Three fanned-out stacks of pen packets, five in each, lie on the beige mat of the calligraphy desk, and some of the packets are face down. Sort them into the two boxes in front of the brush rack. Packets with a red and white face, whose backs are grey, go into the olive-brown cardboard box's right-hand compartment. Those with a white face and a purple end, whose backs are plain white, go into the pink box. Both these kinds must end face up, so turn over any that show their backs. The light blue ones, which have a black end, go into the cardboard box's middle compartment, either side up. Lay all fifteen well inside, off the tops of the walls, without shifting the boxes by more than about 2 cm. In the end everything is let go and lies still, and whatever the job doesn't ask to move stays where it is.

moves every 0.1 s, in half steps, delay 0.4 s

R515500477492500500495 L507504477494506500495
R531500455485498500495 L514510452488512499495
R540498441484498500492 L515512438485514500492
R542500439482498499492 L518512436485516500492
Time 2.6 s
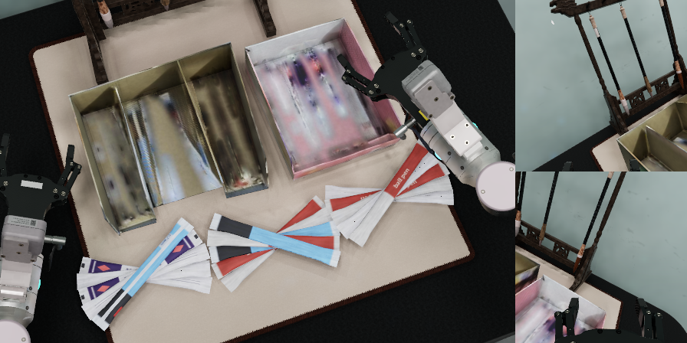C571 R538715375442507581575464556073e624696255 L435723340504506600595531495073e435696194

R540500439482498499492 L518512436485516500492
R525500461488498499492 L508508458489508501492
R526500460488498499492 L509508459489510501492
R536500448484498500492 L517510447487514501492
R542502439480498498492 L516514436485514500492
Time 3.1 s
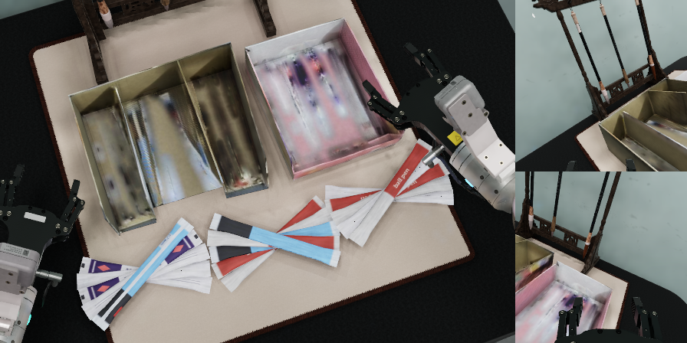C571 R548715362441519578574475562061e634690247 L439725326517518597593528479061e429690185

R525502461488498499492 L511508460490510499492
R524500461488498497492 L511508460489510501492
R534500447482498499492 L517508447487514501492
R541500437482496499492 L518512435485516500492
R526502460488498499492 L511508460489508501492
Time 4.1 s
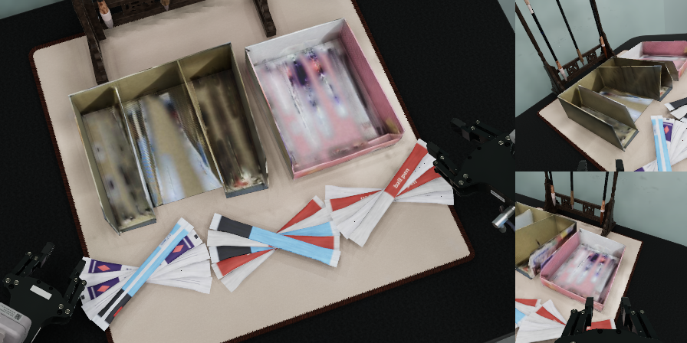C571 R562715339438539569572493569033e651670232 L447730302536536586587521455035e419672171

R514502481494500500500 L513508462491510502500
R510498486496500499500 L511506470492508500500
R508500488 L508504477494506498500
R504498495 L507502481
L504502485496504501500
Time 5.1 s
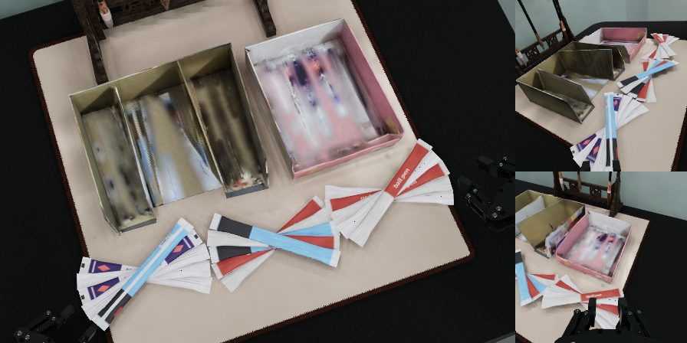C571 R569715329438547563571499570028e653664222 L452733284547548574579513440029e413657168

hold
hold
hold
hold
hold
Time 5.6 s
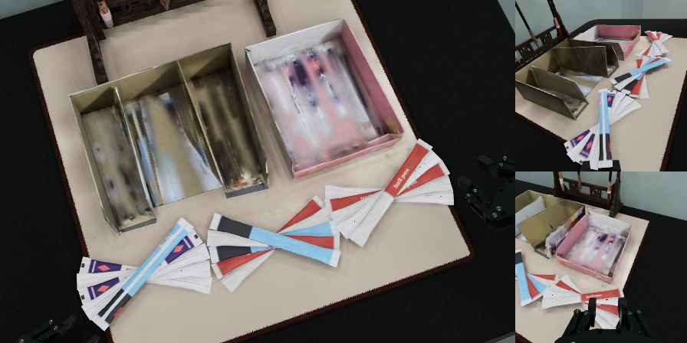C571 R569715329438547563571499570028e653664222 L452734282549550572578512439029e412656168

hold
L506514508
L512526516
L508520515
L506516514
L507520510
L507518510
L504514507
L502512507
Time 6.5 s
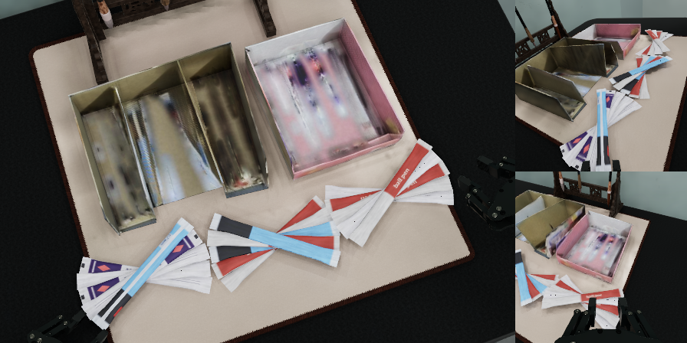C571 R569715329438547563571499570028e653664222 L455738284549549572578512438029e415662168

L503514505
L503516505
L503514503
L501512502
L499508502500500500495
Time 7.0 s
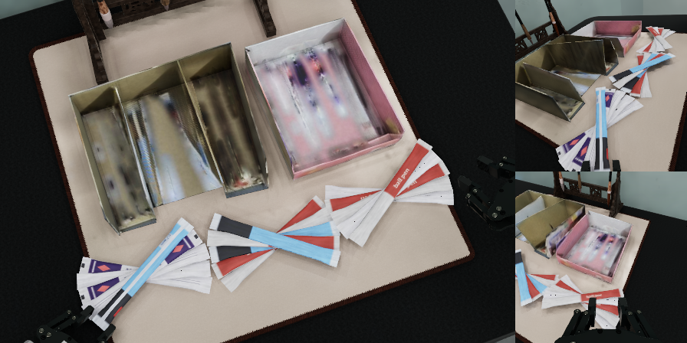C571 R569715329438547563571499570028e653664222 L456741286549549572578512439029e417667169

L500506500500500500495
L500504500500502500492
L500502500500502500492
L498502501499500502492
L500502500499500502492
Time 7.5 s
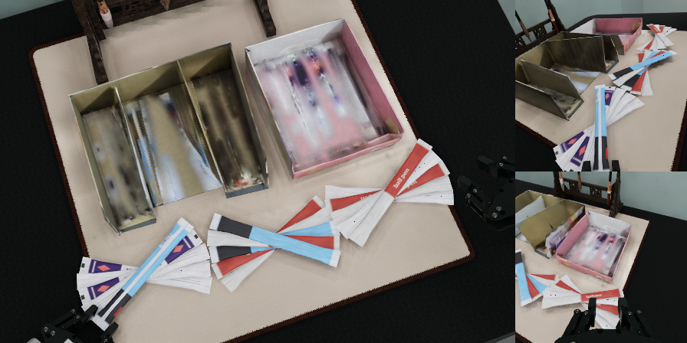C571 R569715329438547563571499570028e653664222 L456743287549549572578512439025e418670169

L502500501498500499492
L500500500498500499493
L500500500500500500495
L501500498500500500506
hold
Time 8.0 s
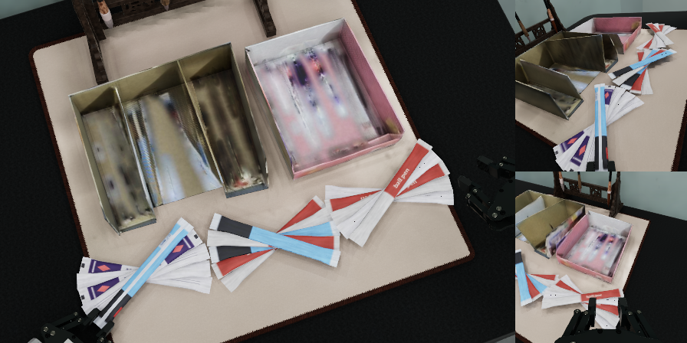C571 R569715329438547563571499570028e653664222 L456743287549550572578512438017e418670170

L505482504503492497500
L508462508508484494500
L523454521510478493500
L534454533511472491500
L546458542512470489500
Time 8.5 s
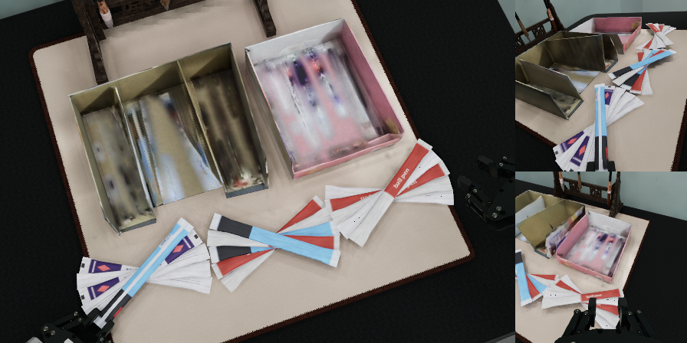C571 R569715329438547563571499570028e653664222 L457742287548548573579512441017e418671169

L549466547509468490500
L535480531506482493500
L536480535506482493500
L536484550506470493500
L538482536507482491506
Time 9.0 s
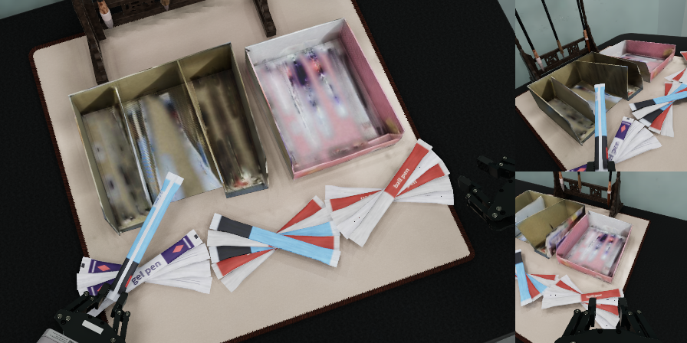C571 R569715329438547563571499570028e653664222 L464732296529539587593511465017e424676166

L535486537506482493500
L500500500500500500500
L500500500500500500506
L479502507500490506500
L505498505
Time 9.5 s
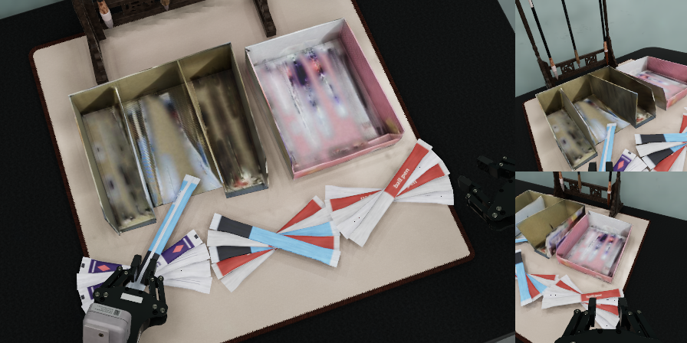C571 R569715329438547563571499570028e653664222 L471729304515534593598509481012e434688168

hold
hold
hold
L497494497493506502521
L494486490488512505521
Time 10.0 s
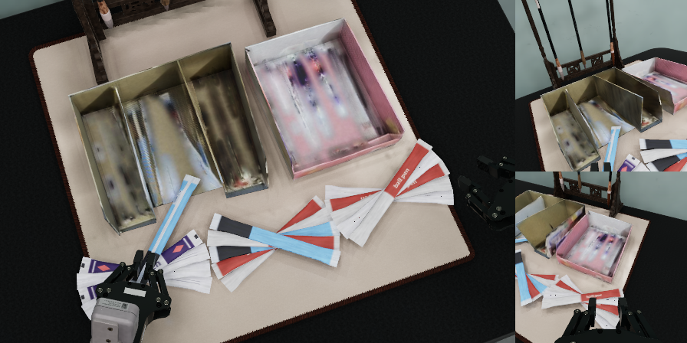C571 R569715329438547563571499570028e653664222 L471729305512534593598509484007e435690169

L482494482485514510514
L480514476483514510500
L481518478485512508500
L485514481490510507500
L487510486493508504500
L491510487493506504500
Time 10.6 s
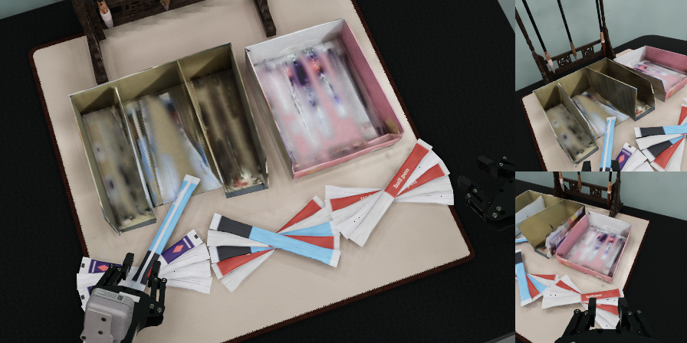C571 R569715329438547563571499570028e653664222 L469730301520545587596511473027e430686170

L491510489493504504500
L492508492493504502500
L493504496
L491504493495504503500
L491506489493506504500
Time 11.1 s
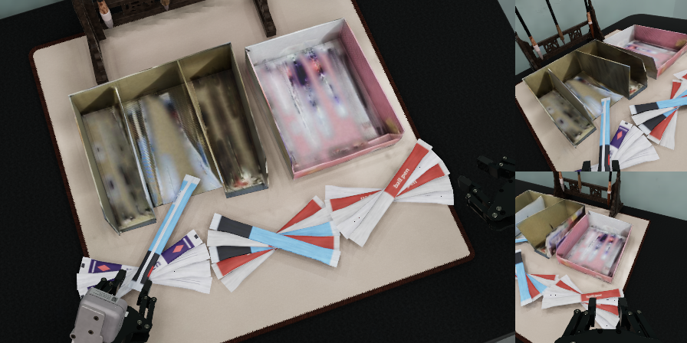C571 R569715329438547563571499570028e653664222 L467734297523554581593512465028e425681170

L489502495495504505500
L494498500
hold
hold
hold
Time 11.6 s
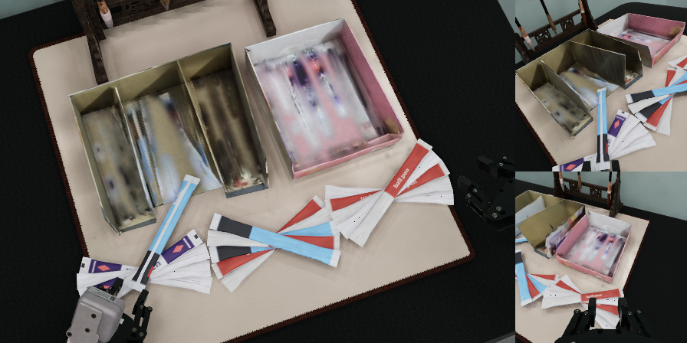C571 R569715329438547563571499570028e653664222 L465735295525558577591512461028e423678171

L501506504
L504512507
L507522510
L507522512
L505520512
L504514509
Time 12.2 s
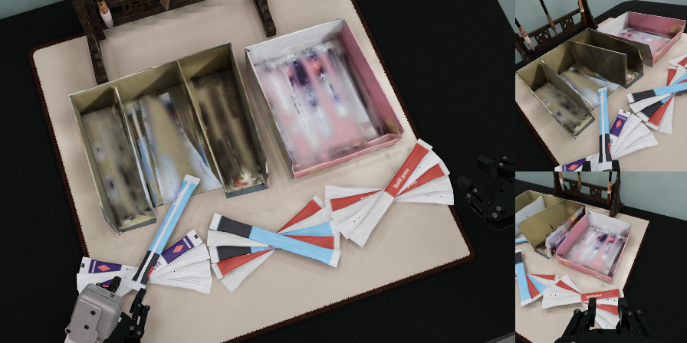C571 R569715329438547563571499570028e653664222 L465736296525558577591513461028e423679172

L505514505
L505514505
L505516505
L503514505
L502512501
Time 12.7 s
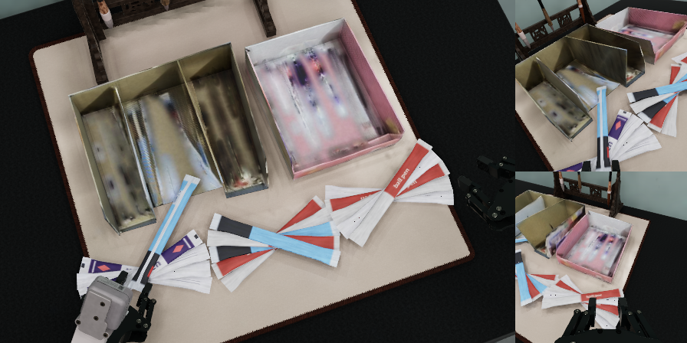C571 R569715329438547563571499570028e653664222 L466739298525558577591513461028e425682174

L500508500498500499495
L500506500498500499495
L500504500500500500492
L502504499500500500492
L502504499500500500492
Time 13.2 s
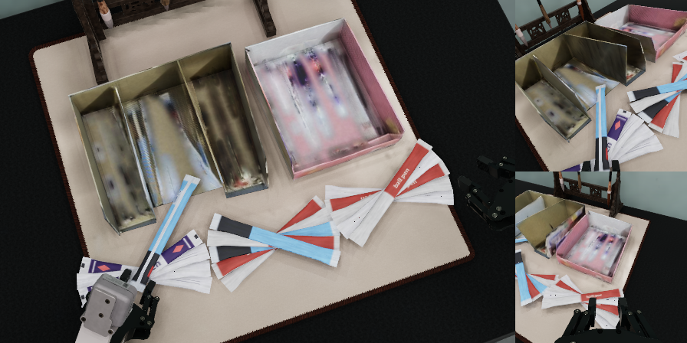C571 R569715329438547563571499570028e653664222 L467742299525558577591512461027e426684175

L501504498498500499492
L501504498498500499492
L501504498500500500493
L500502500500500500495
hold
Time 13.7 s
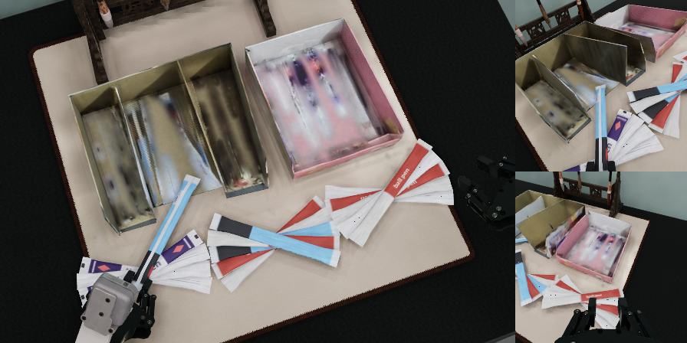C571 R569715329438547563571499570028e653664222 L467742299525558577591512461017e426684175

hold
hold
hold
L499496498
L499488498
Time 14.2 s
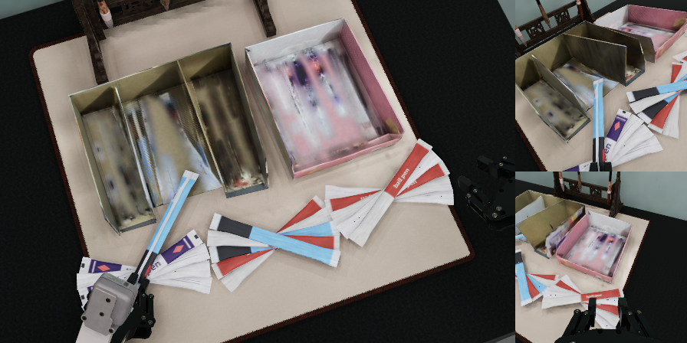C571 R569715329438547563571499570028e653664222 L467742299525558577591512461009e426684175

L496474491500500500520
L494460484502500501520
L493460481504500501514
L495466482
L498478491
L500488500
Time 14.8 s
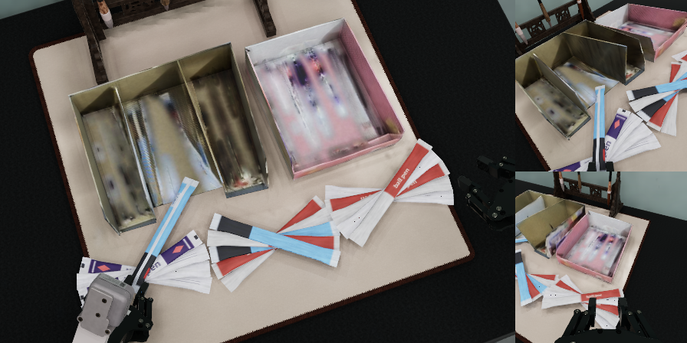C571 R569715329438547563571499570028e653664222 L466740297525559576591511461020e425683174

L501492502
L501492502
L503492503
L503492503
L501494502
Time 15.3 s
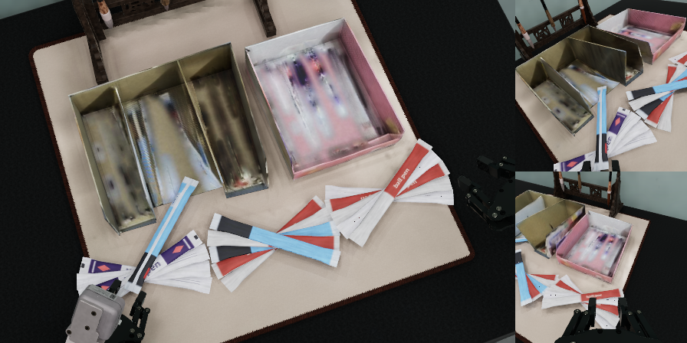C571 R569715329438547563571499570028e653664222 L465736294525559577591512461027e423678171

L501496502
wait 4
L501508504
L502516509
L501524511498502499500
L501524511
L499520510
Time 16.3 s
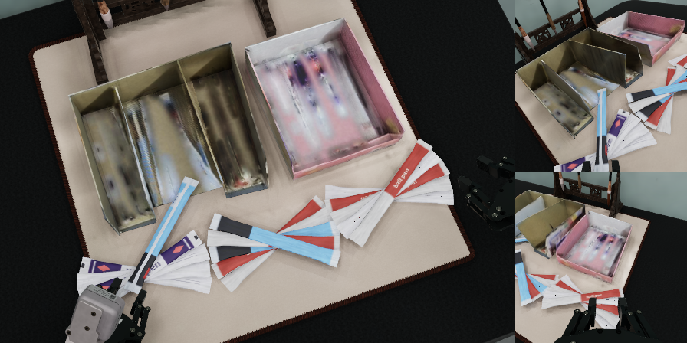C571 R569715329438547563571499570028e653664222 L466735295525558577591513461027e423679171

L500516508
L500514506500502500500
L501514504
L501516504
L501514504
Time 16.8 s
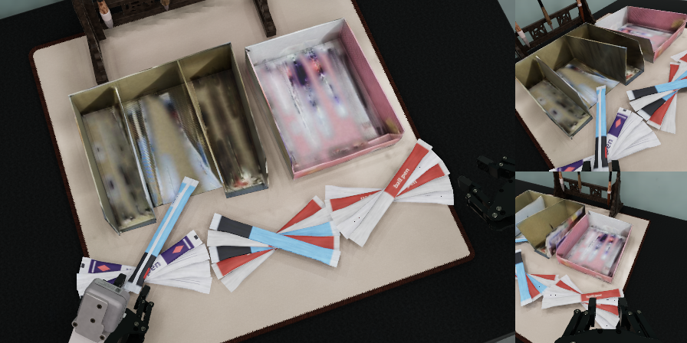C571 R569715329438547563571499570028e653664222 L466740297526559577591512460027e424682173

L499510502
L499506502501502498495
L500506500501502498495
L498504499500500500492
L498504499499500502492
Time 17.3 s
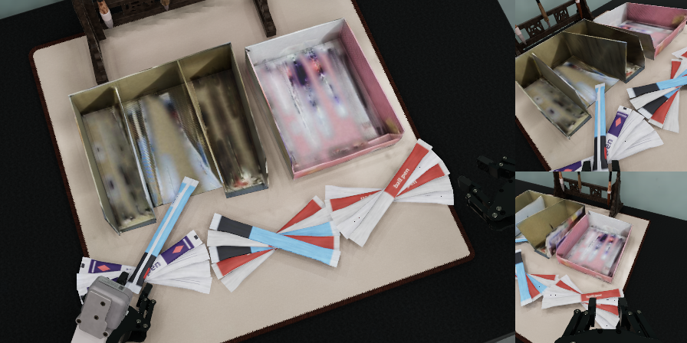C571 R569715329438547563571499570028e653664222 L466743298526559577591512460027e425683174

L500502500499500502492
L501502498498500499492
L501502498500500500492
L500502500500500500495
L500502500500500500495
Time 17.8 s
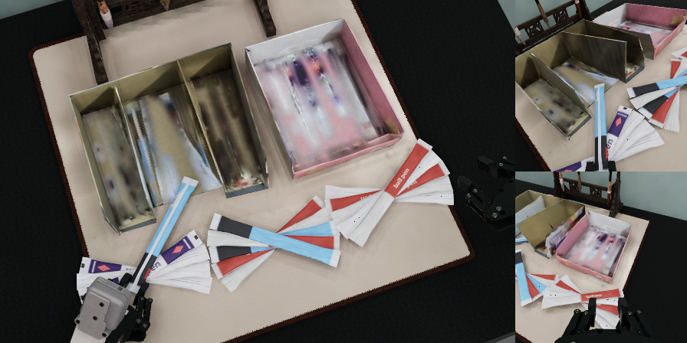C571 R569715329438547563571499570028e653664222 L466743299527558577590512459018e425683175

L505482497502492499506
L512464495507486496500
L528456497512480493500
L535460500515474492500
L543468504515472490500
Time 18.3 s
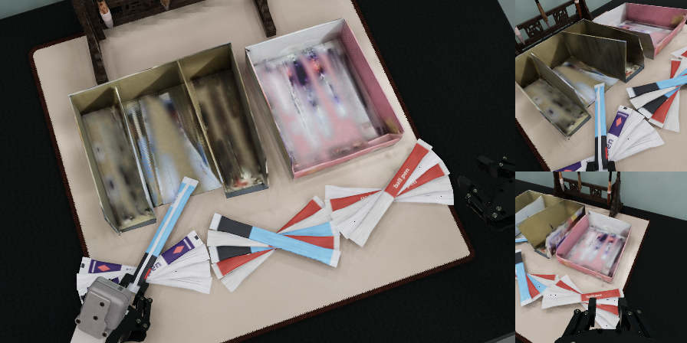C571 R569715329438547563571499570028e653664222 L466743298526558577591512460017e426684174

L545474511515474490500
L543478525515474490500
L540480534516472488500
L536484550515472490500
L529486560515474492500
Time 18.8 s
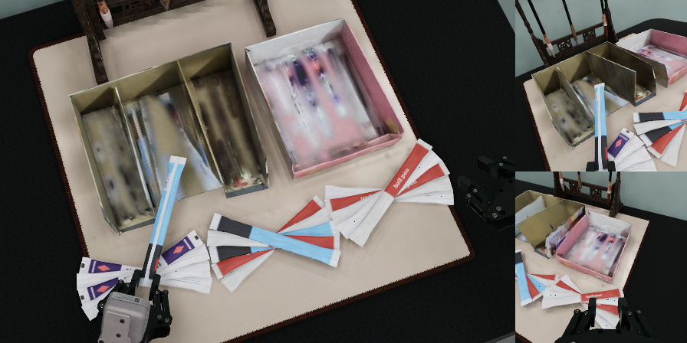C571 R569715329438547563571499570028e653664222 L472734299510547588598512483017e435690169

L520488545510484493500
L512492537508490494500
L506492539507490498500
L506492537505490497500
L506492531505492497500
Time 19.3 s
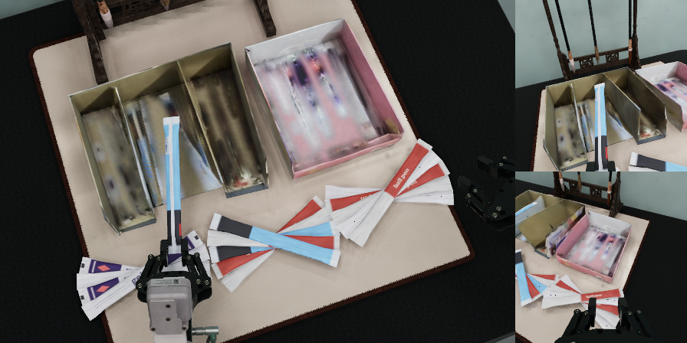C571 R569715329438547563571499570028e653664222 L480730311491535593600504508017e455702175

L503494526504494499500
L502496521502496499500
L501496517502496499500
L500496516
L501496517502496499500
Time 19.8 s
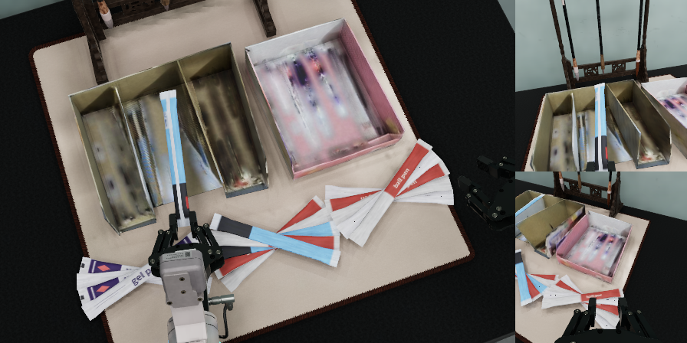C571 R569715329438547563571499570028e653664222 L481729319485531594599502516017e462706182

L500496516
L501496513502498499500
L500496506
hold
hold
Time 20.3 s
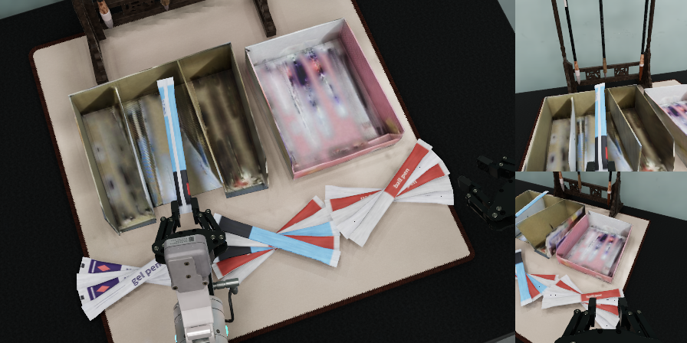C571 R569715329438547563571499570028e653664222 L482728322482530594598500519017e465707185

hold
L497506503498496499500
L499514504494496498500
L497538510485492496500
L491550516480488496500
L493546517483490495500
L495524511490494497500
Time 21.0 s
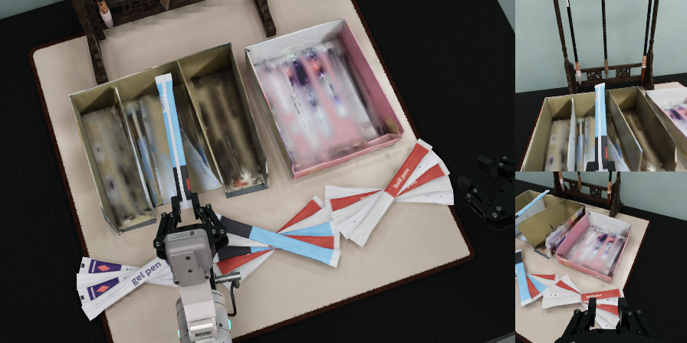C571 R569715329438547563571499570028e653664222 L482729323481532593598500520017e467708188

L493520509494496498500
L493524509492496498500e492500523
L493524509492496498500e489500524
L497514510496498501500
L498516506
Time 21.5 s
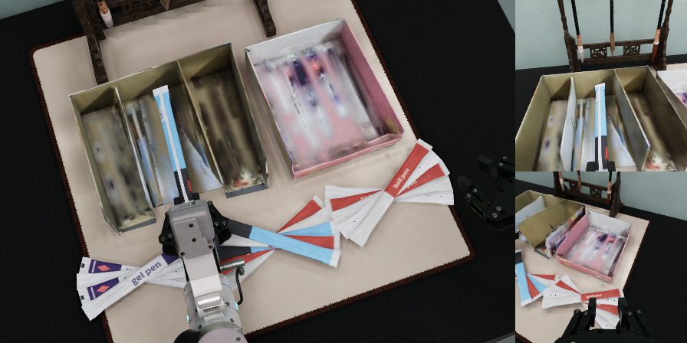C571 R569715329438547563571499570028e653664222 L481739326476544587596500527017e472709193

L499516504496498499500
L499514504
L498508506e484498514
L497508503498498499500e480498513
L497506503
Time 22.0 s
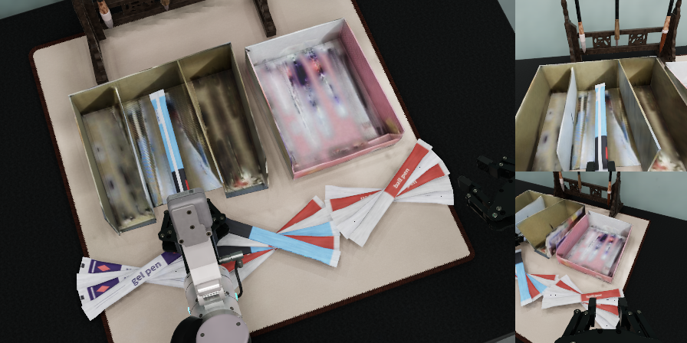C571 R569715329438547563571499570028e653664222 L480744328474548584596500529017e471709197

L498504501500500500514
L498504499500500500511
L500502500500500500507
Le491498504
Le491498504
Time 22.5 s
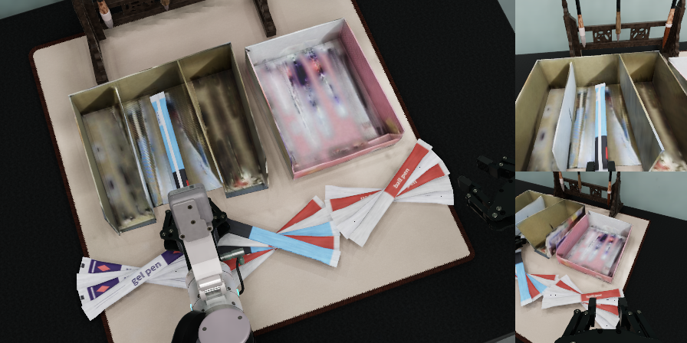C571 R569715329438547563571499570028e653664222 L480746329473549583595500531021e469709199

hold
hold
hold
hold
L507484481
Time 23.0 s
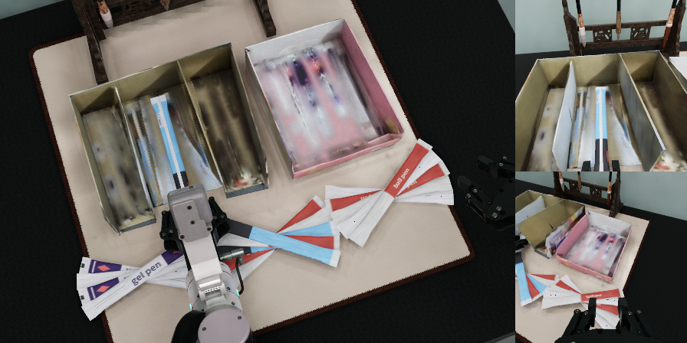C571 R569715329438547563571499570028e653664222 L480746329473549583595500530028e468709199

L516466465500504500500
L544454454501518502500
L562450451503526505500
L570462464501532504500
L571474478501534502500
L566482487503534505500
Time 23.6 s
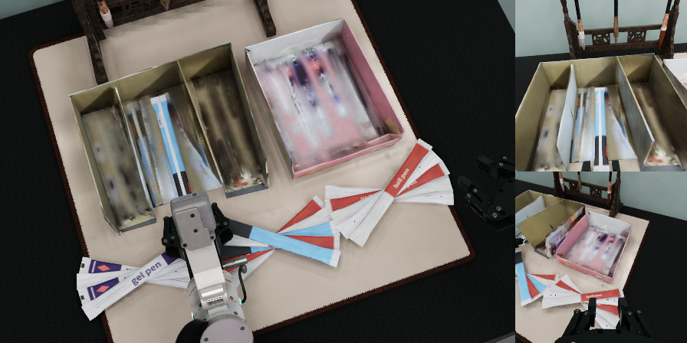C571 R569715329438547563571499570028e653664222 L484740323477548584597501526028e466708196

L564486493502536507500
L566492496500536506500
L565494498501534504500
L568498496501534504500
L568502496500534506500
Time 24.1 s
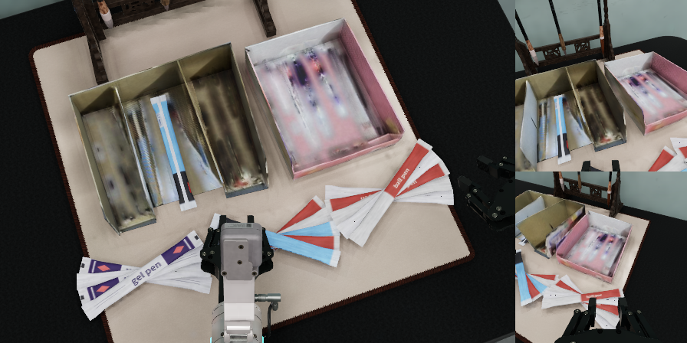C571 R569715329438547563571499570028e653664222 L502734317502547588600505495028e458707193

L568506494500534506500
L565506491500530506500
L543504494501520504500
L537504494501516504500
L536504491501516504500
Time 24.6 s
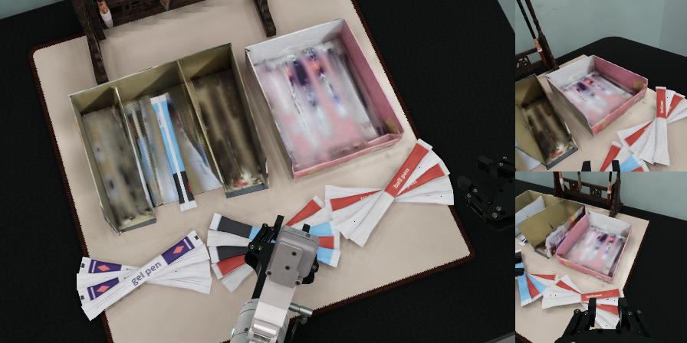C571 R569715329438547563571499570028e653664222 L518734316526548584594508467028e452705199

L536504491499514502500
L527502493499510502500
L520502495499508502500
L516502496500506500500
L514502496500504500500
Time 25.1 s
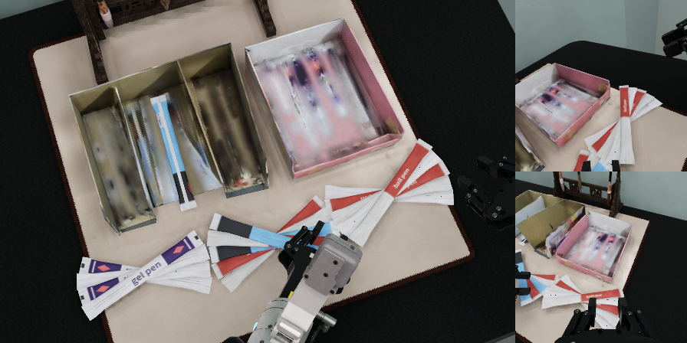C571 R569715329438547563571499570028e653664222 L530735314539548579586512451028e449704205

L516502494499504502500
L516500494499506502500
L516500494500506500500
L511502497
L507502498
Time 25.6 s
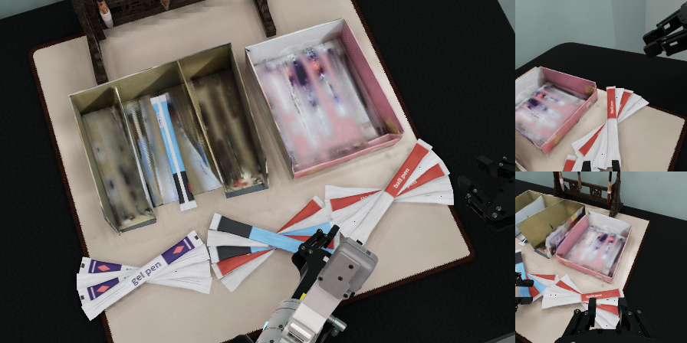C571 R569715329438547563571499570028e653664222 L535736312543549576583512445028e450703207

hold
hold
hold
L503502503
L503506503
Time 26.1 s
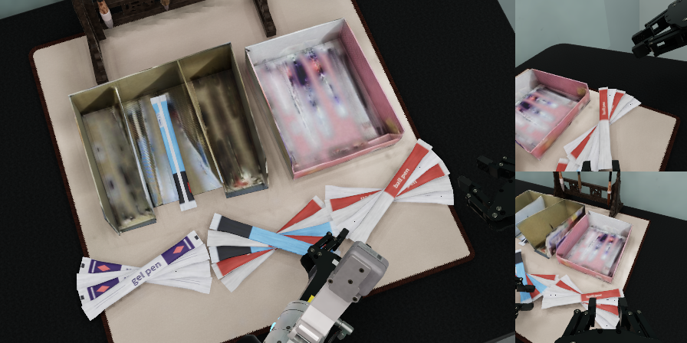C571 R569715329438547563571499570028e653664222 L537736312545549575581512443028e450703208

L506512508
L509518511
L509516511500502500500
L506512508
L504510507
L507510506
L507512506
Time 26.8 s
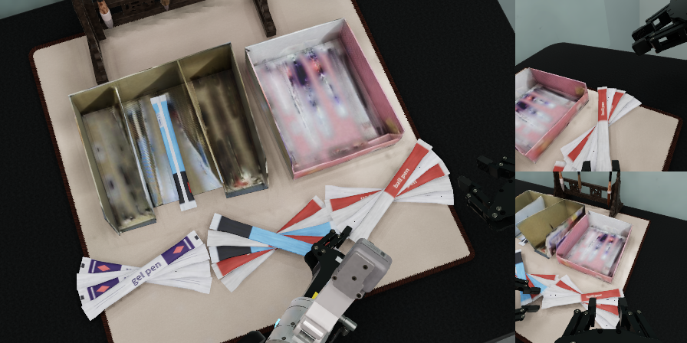C571 R569715329438547563571499570028e653664222 L539739313545549575581512443028e452704209

L503510505
L501508502
L502504501500502500495
L502502501500502500495
L498502499500500500492
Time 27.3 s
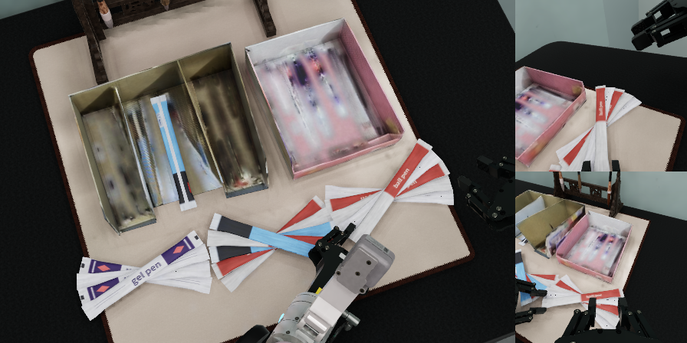C571 R569715329438547563571499570028e653664222 L540742315545549574581512443028e453704211

L498502499500500500492
L498502499499500502492
L498502499499500502492
L500500500500500500492
L500500500500500500495
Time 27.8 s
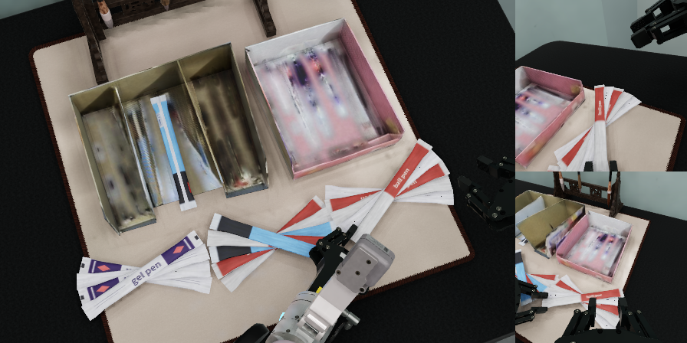C571 R569715329438547563571499570028e653664222 L540743315546549574581512442019e453704211

L500500500500500500495
L500500500500500500506
hold
L496478499508498494500
L492458500515496490500
